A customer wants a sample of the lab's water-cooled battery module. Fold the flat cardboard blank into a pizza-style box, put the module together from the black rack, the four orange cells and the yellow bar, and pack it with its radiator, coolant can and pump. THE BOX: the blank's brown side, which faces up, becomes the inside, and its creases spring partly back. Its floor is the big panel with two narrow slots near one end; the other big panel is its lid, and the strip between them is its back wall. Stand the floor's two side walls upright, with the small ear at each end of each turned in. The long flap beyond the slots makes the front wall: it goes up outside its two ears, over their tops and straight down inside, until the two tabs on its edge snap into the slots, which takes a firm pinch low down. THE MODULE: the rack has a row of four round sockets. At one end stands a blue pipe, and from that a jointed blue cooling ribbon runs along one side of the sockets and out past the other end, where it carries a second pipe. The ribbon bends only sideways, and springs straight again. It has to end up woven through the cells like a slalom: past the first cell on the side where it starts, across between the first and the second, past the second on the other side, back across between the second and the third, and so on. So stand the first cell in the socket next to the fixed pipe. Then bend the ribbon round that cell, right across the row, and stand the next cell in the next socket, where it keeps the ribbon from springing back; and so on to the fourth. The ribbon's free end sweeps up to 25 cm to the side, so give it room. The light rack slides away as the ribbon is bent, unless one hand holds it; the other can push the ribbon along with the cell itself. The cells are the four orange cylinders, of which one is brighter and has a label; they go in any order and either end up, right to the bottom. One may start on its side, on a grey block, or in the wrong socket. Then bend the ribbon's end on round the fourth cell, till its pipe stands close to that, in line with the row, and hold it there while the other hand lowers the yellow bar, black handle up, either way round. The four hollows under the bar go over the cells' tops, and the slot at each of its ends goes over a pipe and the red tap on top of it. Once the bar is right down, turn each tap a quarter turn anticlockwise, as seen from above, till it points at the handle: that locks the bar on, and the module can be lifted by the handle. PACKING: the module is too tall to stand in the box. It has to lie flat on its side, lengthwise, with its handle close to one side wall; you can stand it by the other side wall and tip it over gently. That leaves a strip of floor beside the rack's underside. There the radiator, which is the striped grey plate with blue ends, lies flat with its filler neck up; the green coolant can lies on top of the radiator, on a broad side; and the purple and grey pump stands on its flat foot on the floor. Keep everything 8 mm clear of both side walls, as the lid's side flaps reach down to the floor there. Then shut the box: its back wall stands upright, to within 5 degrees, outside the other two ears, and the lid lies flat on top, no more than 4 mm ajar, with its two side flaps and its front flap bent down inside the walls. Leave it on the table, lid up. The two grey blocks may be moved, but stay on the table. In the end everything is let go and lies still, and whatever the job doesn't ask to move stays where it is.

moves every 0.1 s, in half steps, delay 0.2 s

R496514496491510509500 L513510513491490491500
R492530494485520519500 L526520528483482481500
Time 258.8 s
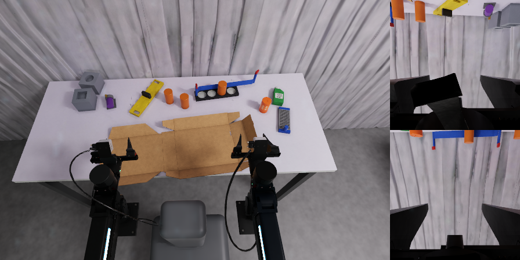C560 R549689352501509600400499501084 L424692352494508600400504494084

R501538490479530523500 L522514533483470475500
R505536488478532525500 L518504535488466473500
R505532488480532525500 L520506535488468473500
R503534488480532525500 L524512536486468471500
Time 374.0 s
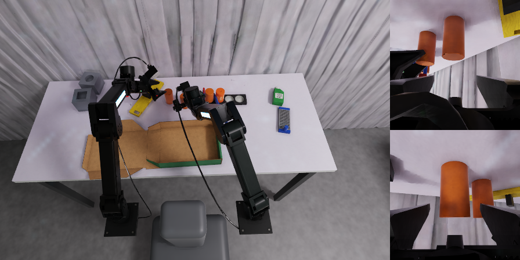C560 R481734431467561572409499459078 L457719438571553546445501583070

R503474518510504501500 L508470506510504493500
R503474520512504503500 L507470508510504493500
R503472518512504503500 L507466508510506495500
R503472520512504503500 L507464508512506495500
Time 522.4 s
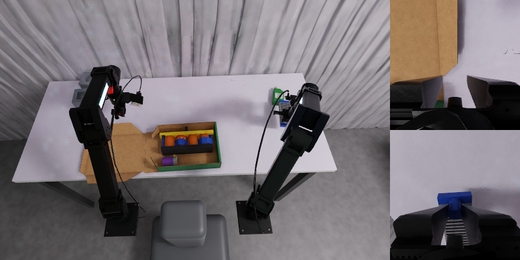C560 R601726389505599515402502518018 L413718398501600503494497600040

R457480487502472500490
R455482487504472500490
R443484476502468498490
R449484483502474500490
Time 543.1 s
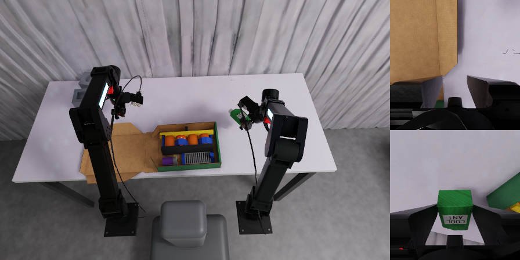C560 R552723388475590535421501439052 L413718398501600503494497600040

R435492452502470504490
R435492452502468504490
R435490452502468504490
R435490450502470504490
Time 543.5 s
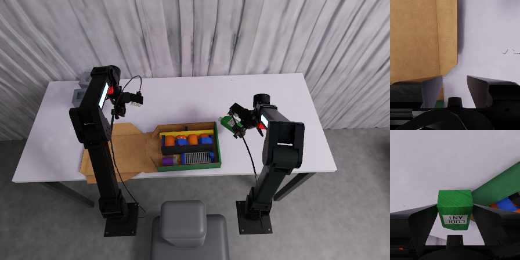C560 R543723380470590531432502427052 L413718398501600503494497600040

R433490448502470506490
R435492450502470506490
R435492450502470506490
R435492448502470506490
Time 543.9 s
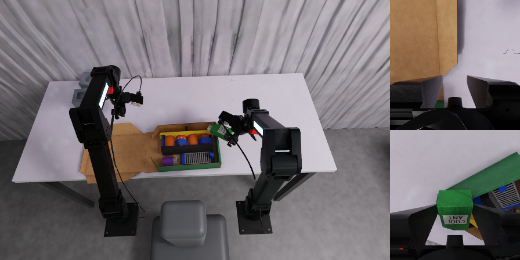C560 R532723371465590525446502416052 L413718398501600503494497600040

R437492448500470506490
R437492448500470506490
R437492448500470506490
R441490450500472506490
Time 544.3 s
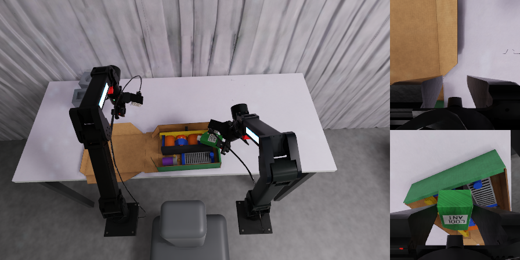C560 R521723363461590518463502407052 L413718398501600503494497600040

R460490465500482506490
R468496470500482506490
R470500470500478504490
R468500472500476504490
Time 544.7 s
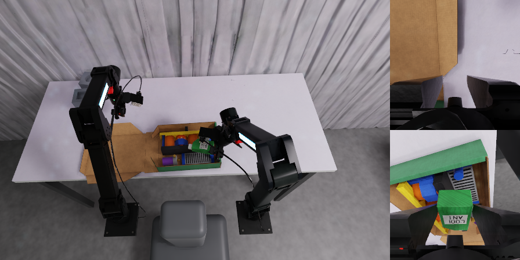C560 R512723355458590512477502403052 L413718398501600503494497600040

R472500474498480506490
R479498481498486506490
R487500487498486506490
R491504489498484506490
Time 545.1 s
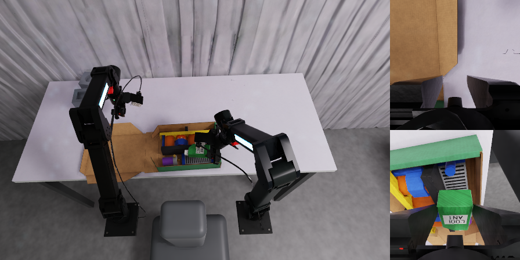C560 R508724352458590508488503401052 L413718398501600503494497600040

R491506491498482506490
R493506492500482506490
R493506492500482506490
R493502492498486506490
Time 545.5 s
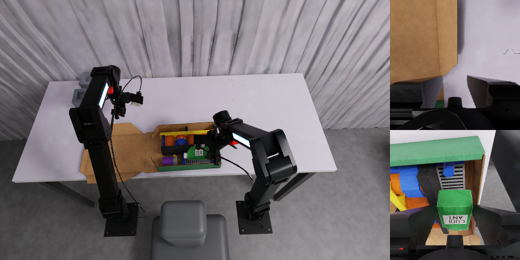C560 R508727352457590503496502400052 L413718398501600503494497600040

R492496494498492506490
R492492494498496506490
R493490492498498508490
R493492492498498508490
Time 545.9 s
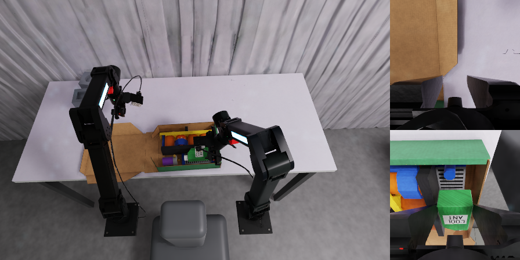C560 R508728352458591501503503400052 L413718398501600503494497600040

R493492492498498506490
R494492492498498506490
R494492492498498506490
R494492492498498506490
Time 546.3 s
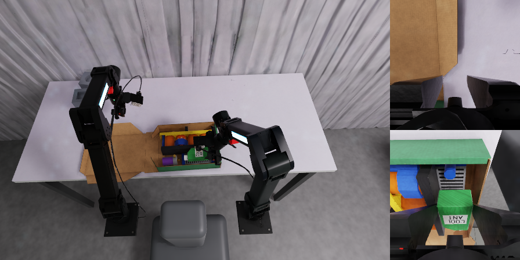C560 R508728352457590501503503400052 L413718398501600503494497600040

R494492492498498506490
R494492492498498506490
R494492492
R496496494
R498498496
hold
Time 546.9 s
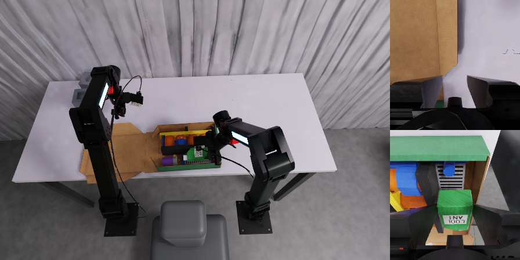C560 R507727351455589501503502400052 L413718398501600503494497600040

hold
hold
hold
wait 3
R500514500
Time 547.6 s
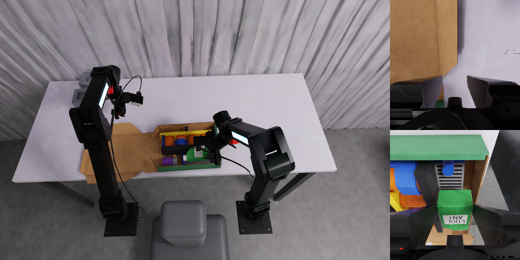C560 R507727351455589500503502400052 L413718398501600503494497600040

R500530500498500498490
R500534502
R500532504
R502526504
R502524504
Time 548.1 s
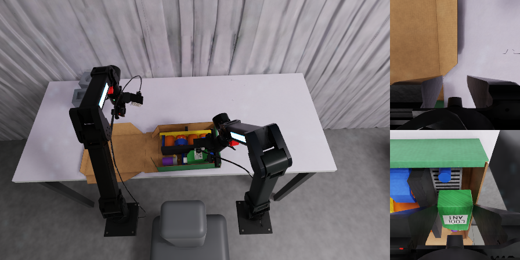C560 R507732350455589498504500400052 L413718398501600503494497600040

R500522504
R502520504
R502514504
R502514504
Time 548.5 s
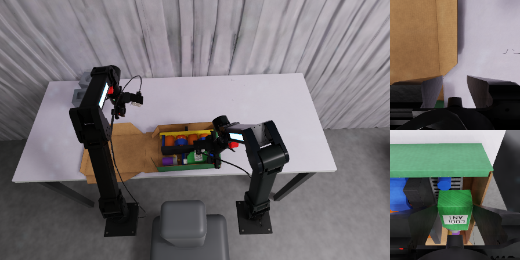C560 R507736350455589499504500400052 L413718398501600503494497600040

R502516504
R502514502
R504514500
R504516498
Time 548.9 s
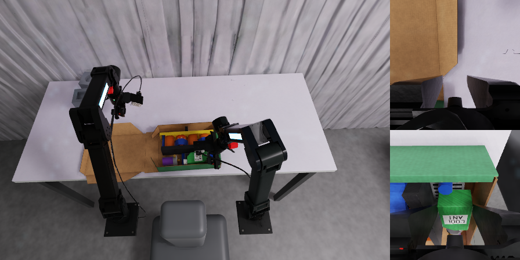C560 R507738351455589499504501400052 L413718398501600503494497600040

R504512496
R504508496
R504508494
R504508494
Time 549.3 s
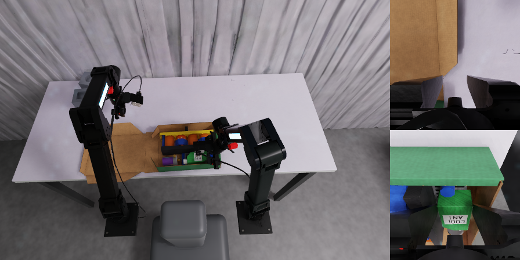C560 R507739351454589500504502400052 L413718398501600503494497600040

R504508494
R504508494
R504508494
R504506494
R504506494
R504506496
R504506494
R504506498498500496514 L480520493500500500519
R504504500500500498508 L459542487500500500519
R504504500502500500506 L445552487500500500510
R504506496 L462532496
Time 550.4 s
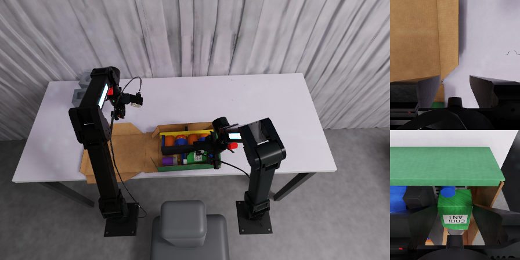C560 R507739352454589501504503400055 L412721397501600502494498600052

R504504494 L468534496504502500515
R504504494 L466550494502502500515
R504504494 L458554491502500500509
R504478494 L474562496
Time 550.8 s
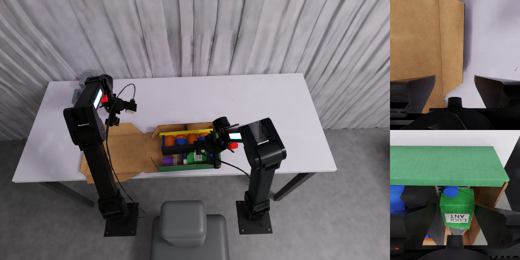C560 R506739352453588502503504400058 L404729394501600502493498600068

R504454494 L492572502
R502456496 L502558504
R506448506500502498500 L500546502500502500494
R509434509500504498500 L500544504502502500494
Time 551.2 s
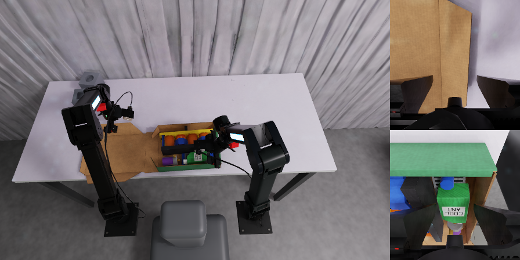C560 R507733351454589500504502400058 L399743393501600502493498600073

R509438513 L500542500
R533462522502516496489 L500522498500502500483
R556476533500526494489 L500506498500500500484
R554480537502526494494 L500502496500500500491
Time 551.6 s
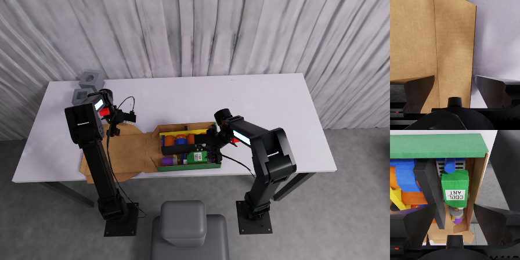C560 R508724352454589500502501400056 L399749393501600503493498600064

R556480539502526494489 L500498494500500500483
R561478544500530494489 L502492496500500500484
R558478542502528494494 L500490498500500500491
R558480540500528494489 L500490494500500500482
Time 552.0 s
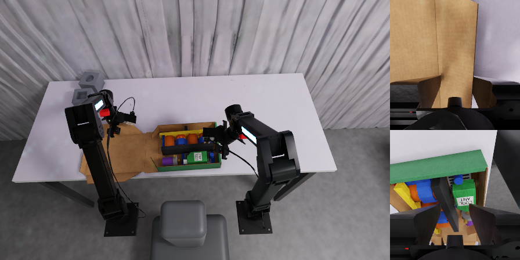C560 R518721357458590506485500401041 L399749393501600503494497600042

R564480542500530494490 L500484492500500500483
R560482540500528492495 L500486494498500500490
R558484538500528492489 L503492490498500500488
R564480540500530494489 L503488486500500500489
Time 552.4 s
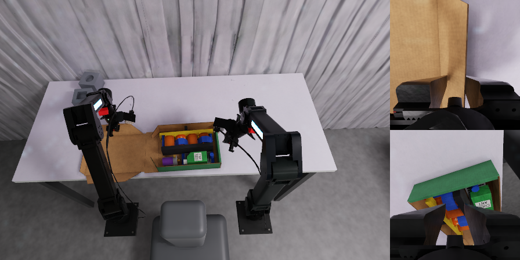C560 R529718364462592513467500406029 L399746392501600503494497600025

R560482540500528494494 L501490488500500500492
R560482540500530494490 L501494488500500500492
R566482540498532492491 L501492484500500500494
R562482538500528492500 L501494486
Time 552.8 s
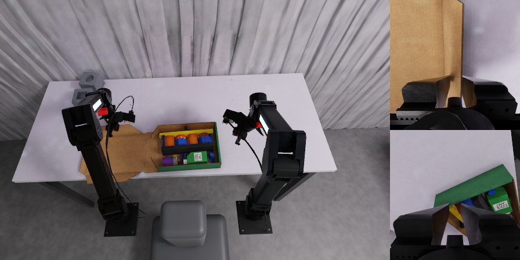C560 R540715371468593518449500414013 L399744390501600502494498600013

R558484536500526494492 L501496484
R558482536500528494493 L501496478
R541486525500520494500 L501496478508500500492
R519492513502508496500 L501500482516502501492
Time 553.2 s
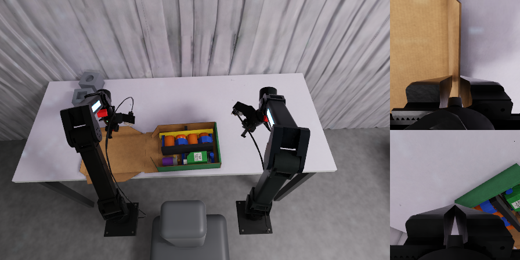C560 R551713377475594522435500424000 L399743387500600504493496600009

R508496506 L500502492528502500500
R507496508 L500502496536502500500
R507496508 L500502496540502502500
R507496508 L500502496540502502498
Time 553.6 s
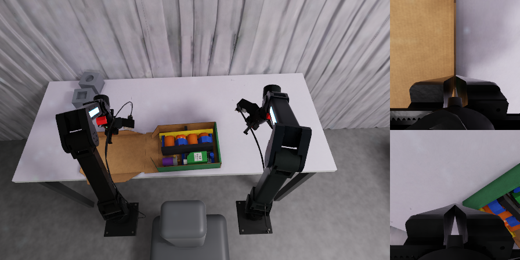C560 R552712377476595522433500426000 L400743384499598519493481598003

R507496508 L500500496538502502498
R507496508 L500500494538502502498
R506496508 L500500498528502502498
R504496506 L502498500516502501498
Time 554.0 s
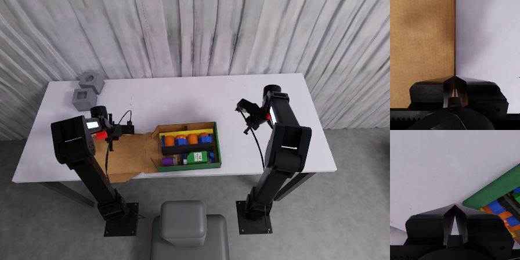C560 R553712377476595522433500426000 L400744383498592540494460592003

R502498504 L502498502508502500498
R502498504 L502496504
R502498504 L502494508486502499514
L501492512470502498510
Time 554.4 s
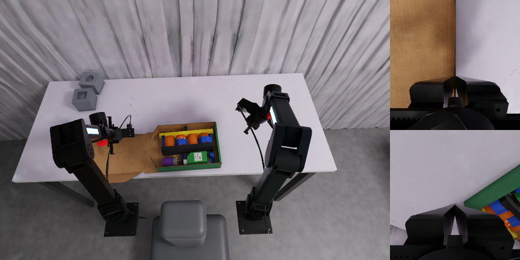C560 R553712378477595523433501426000 L400744382497588547494452588003

L500494508462500498517
L502500496456500497510
L503484490464498498524
L503470486476498499519
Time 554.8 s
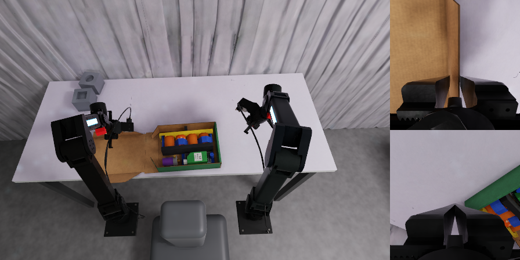C560 R553712378477595523432502426000 L399742386499595532495468595019

L501470488482498499510
L501476490486500499500
L502480492488500499500
L502484494490500499500
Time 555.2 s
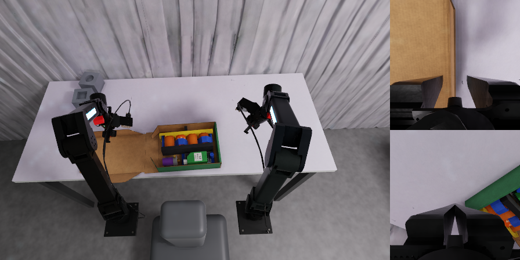C560 R553712378477595523432502426000 L399736385500598518494482598040

L502486496492500500500
L500488496492500500500
L500488496492498500500
L500488496494498500500
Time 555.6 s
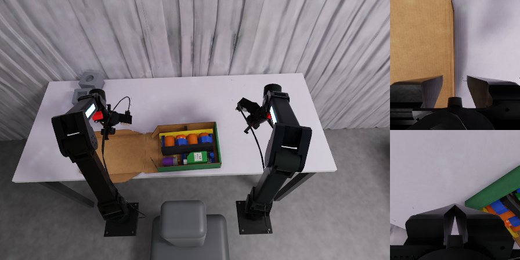C560 R553712378477594523432502426000 L399733385500599513494487599040

L502494496
hold
hold
hold
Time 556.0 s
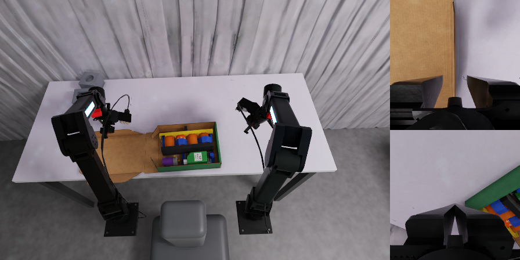C560 R553712378477594523432502426000 L400731384501599510494490599040

hold
R472506502496510498514 L502502468498500502507
R443512507492518498508 L504502440498500502507
R425518509490522497500 L503500426498500500500
R456514505492518498500 L498498460
R460512506492520498506 L500500460500502500507
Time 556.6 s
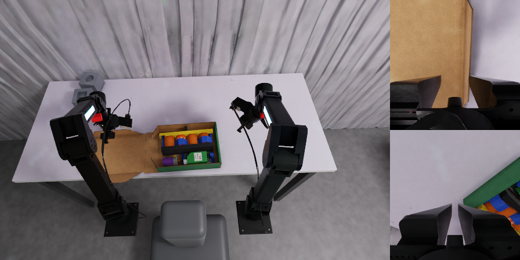C560 R546713379480596522428501430008 L401732376501600508493492599046

R447514509492524498506 L503500444500502500507
R427518510490524497500 L505500426
R456512505494518498500 L501500458
R460510506494520498507 L501500458500502502507
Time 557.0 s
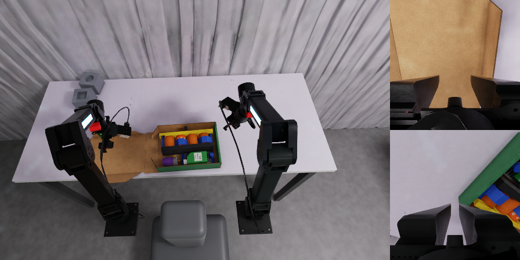C560 R535716381485597518421499439012 L401732365501600506493494600052

R447514509492524496507 L501500444500500502507
R427518508490524495500 L503500426
R458512501492518498500 L501500456
R462512504492520498506 L501500456500502500507
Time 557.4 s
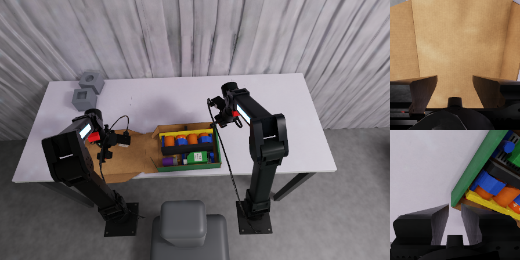C560 R522719383489598515413498450019 L402732352500600505492495600059

R449514507490522495506 L502500442500502500507
R430520506488524495500 L505502426
R458514499492518496500 L505502454
R464514500492520496507 L503502456498502500507
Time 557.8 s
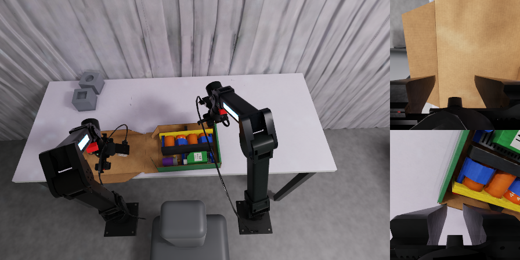C560 R511721385492599511408497461024 L403732341500600505492495600065

R450514505490522493507 L503504444498502500507
R432520506488524493500 L504504428
R458514497490516495500 L503502452
R466514500492518494507 L501518478
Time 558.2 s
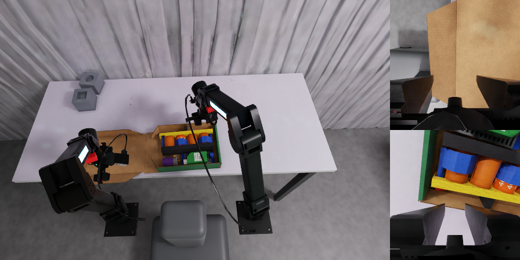C560 R502723387495600508404498471030 L403733332501600504492496600072

R454514505490522493507 L501536488
R436522504488524493500 L499544488
R460516494490516493500 L496526496
R476512495492514494500 L496538502
